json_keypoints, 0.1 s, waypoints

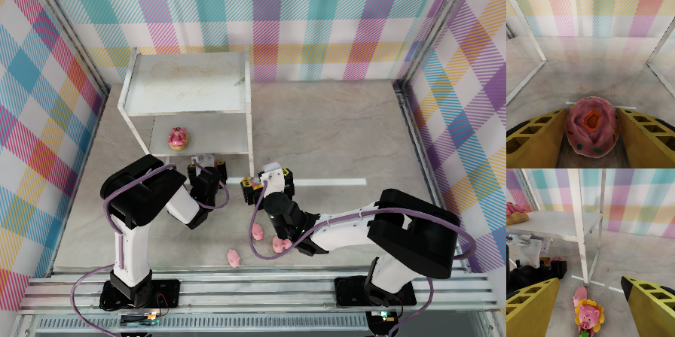R 286 -21 129, 92 29 -24, 30 -95 1, 82. L 389 152 19, 92 7 -39, 8 -100 1, 63. Camera -107 1 854, 50 1 -87, -1 -100 -1
{"right": {"points": [174.6, -55.9, 158.3, 270.0, 27.8, 128.4, 301.1, -69.3, 129.5]}, "left": {"points": [279.0, 144.2, 65.7, 392.5, 111.2, 19.6, 386.1, 193.5, 18.8]}}

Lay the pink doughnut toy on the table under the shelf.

{"right": {"points": [168.2, -59.6, 157.2, 264.1, 23.2, 126.8, 294.4, -73.7, 128.1]}, "left": {"points": [276.2, 146.7, 63.5, 389.4, 99.4, 14.2, 381.2, 210.2, 14.3]}}
